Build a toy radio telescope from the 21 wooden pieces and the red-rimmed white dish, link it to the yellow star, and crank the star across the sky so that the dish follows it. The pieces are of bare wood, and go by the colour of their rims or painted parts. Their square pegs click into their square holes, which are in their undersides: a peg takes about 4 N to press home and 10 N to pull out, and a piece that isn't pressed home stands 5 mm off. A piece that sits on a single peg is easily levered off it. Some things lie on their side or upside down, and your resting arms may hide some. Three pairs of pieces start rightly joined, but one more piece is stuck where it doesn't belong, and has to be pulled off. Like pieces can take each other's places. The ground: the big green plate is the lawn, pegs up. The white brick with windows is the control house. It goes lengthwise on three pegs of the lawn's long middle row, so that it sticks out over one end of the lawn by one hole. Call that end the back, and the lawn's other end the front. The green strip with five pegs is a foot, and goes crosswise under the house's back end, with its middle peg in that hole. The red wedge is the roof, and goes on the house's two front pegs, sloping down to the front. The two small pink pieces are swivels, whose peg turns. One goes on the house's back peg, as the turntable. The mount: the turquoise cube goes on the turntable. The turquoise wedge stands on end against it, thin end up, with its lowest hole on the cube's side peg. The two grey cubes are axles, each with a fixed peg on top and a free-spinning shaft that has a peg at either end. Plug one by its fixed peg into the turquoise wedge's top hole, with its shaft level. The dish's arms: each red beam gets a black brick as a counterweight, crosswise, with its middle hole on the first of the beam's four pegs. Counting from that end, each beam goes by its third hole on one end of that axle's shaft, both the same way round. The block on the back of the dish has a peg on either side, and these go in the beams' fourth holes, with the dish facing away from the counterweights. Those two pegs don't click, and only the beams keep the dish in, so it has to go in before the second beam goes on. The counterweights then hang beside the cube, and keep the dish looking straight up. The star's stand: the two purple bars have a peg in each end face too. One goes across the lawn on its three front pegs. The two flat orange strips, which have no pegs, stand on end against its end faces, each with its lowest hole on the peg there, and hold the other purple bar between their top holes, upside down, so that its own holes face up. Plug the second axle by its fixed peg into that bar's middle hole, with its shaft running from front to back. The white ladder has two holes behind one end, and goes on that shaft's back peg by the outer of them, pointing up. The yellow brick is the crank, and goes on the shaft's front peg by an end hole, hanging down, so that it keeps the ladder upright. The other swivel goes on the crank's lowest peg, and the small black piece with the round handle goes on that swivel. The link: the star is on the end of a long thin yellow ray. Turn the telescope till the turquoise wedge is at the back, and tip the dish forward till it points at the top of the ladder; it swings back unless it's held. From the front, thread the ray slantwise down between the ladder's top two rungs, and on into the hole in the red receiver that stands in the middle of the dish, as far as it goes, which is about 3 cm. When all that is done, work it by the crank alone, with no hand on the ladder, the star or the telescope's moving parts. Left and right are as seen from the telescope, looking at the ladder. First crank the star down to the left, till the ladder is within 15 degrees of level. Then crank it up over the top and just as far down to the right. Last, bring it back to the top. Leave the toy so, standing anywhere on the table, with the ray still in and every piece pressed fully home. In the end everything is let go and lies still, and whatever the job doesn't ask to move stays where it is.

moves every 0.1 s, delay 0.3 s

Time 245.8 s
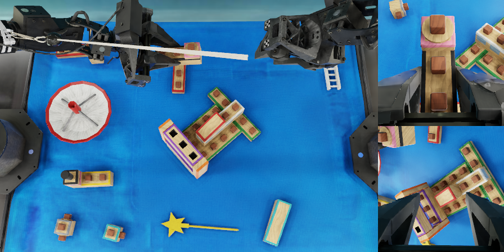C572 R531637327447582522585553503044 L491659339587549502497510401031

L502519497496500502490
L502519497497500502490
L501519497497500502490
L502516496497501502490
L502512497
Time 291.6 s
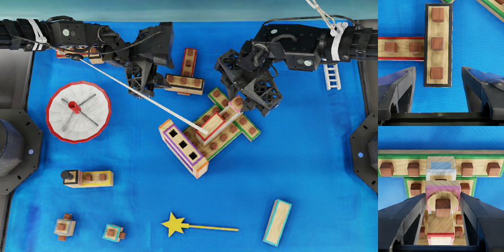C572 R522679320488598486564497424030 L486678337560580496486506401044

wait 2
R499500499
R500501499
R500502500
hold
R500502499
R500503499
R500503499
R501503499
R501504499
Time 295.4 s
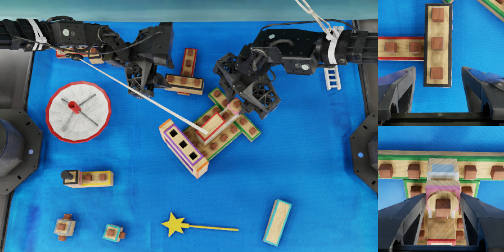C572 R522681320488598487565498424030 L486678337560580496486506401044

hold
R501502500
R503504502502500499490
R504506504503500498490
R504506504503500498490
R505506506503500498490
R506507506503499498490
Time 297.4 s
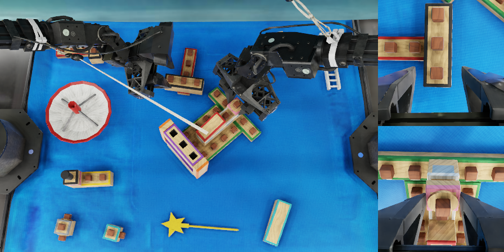C572 R522682320488599490565500424030 L486678337560580496486506401044

R507510506501499497490
R507511505501499497490
R508512505501498496490
R509513506501498496490
R510514506502499496490
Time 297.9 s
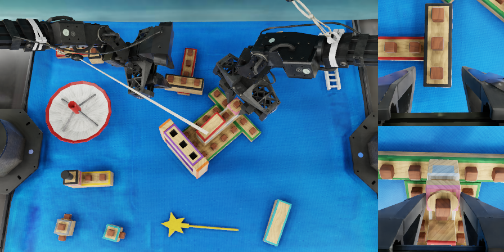C572 R522682320488599490565501424030 L486678337560580496486506401044

R500500500500500500490
R500500500
R502502501
R502503501
R503504502
R504506504499500499490
R504507506
R505507506
R505507506
R507508506500500497490
R508509506501500497490
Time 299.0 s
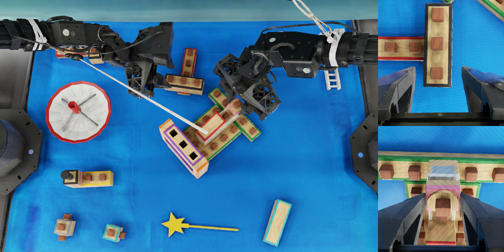C572 R522682320487599489565500424030 L486678337560580496486506401044

R508510506501500496490
R509510506501499496490
R510512506501499495490
R510512507501499495490
R511513507501498495490
R512514507502498495490
R513514507502498494490
R514514507502499494490
R500500500500500500490
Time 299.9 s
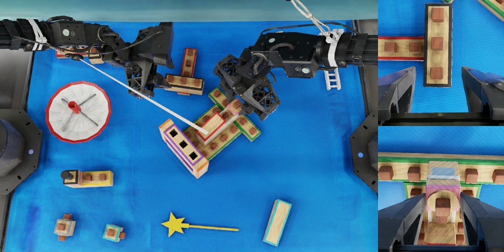C572 R522683320488599489566500425030 L486678337560580496486506401044

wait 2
R502502500
R502503501
R502503501
R502503501500500499514
R503503500500500499514
R502502500500500499511
hold
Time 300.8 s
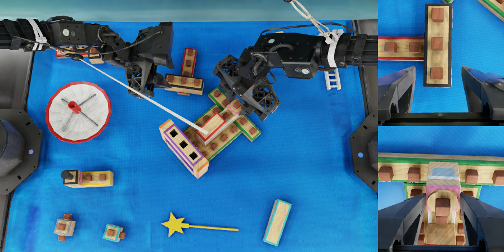C572 R522683320488599490566500425036 L486678337560580496486506401044

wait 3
R500496501
R500494501
R500489502
R500485503
R499479504 L494490500
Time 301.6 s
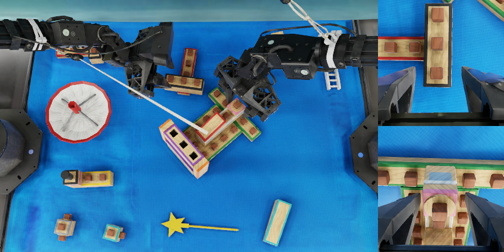C572 R523684319490599489566499425043 L486678337560580496486506401044

R499474505 L487480500
R500470506 L497470494505503494500
R500467507 L511467487509506489500
R507480512505501500500 L520468480512507487510
R514495516508500496500 L523470475512507487510
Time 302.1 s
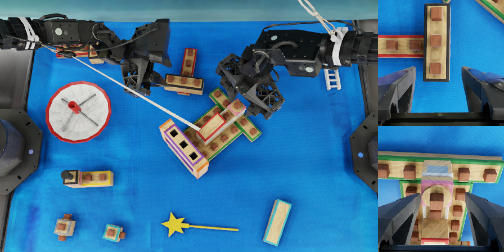C572 R524677319491599489567498426043 L484671336563578497484510402044

R514501515508500496500 L518477480509505490506
R518506516510499495500 L516477480509504490500
R522508518512498494500 L515475480510504489500
R520507515510498494500 L513478481509504490500
R522506517511497494491 L511478477510503491500
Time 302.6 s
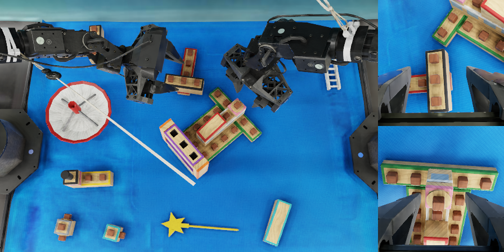C572 R529676324497600498568501427043 L492660328575566502478528406054

R525507519514496493491 L510476475511502491500
R521505517512497494494 L508479477510502493500
R522505518514495493500 L504482472511502495500
R526505522516493491500 L501484470514501496500
R528503524518490491500 L496491464516502500500
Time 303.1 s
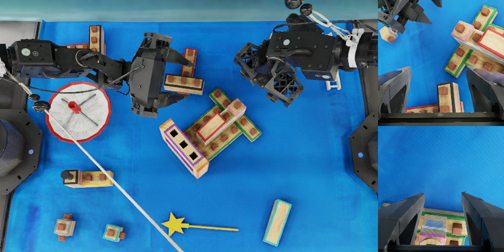C572 R539680331507599515572505430034 L498649318584553507478547415054

R527502524518489491500 L491498461516503504500
R523500522518488492500 L484509463512502509500
R519499520517488492500 L480515466509502512500
R514499515512490494500 L483515474506502510500
R512498513511490495500 L482516476505503511500
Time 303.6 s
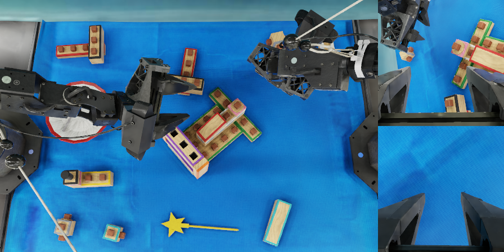C572 R551682342517589543582511444034 L494646302584552517472567432054

R511497514512489495500 L479519475506504513500
R510497511510490495500 L481517477506504512500
R508497510510489495500 L479517475505506513500
R507496511511487495500 L476519475506508514500
R506497509510489496500 L478518480505507512500
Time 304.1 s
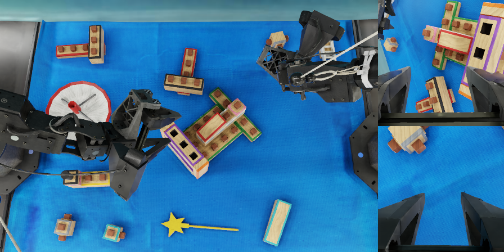C572 R555682347517580557590511458034 L487651293576563519459568439054

R505497507509488496500 L477517478504507512500
R504497507509486495500 L474518477504508514500
R503497505508488496500 L478515480504508512500
R502498503508487496500 L476515479504509512500
R501499503508484496500 L472517479504510514500
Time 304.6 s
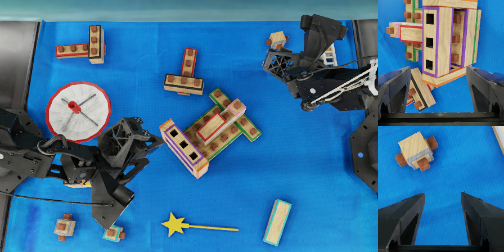C572 R558681351510570571597509478034 L475658283563576516438562451054

R500499502507487497500 L476515483503508512500
R500500500506486496500 L475514481503509512500
R500501497506484495500 L471515481503511514500
R500501497505487496500 L476513484503510511500
R498503498505486496500 L474512483502510511500
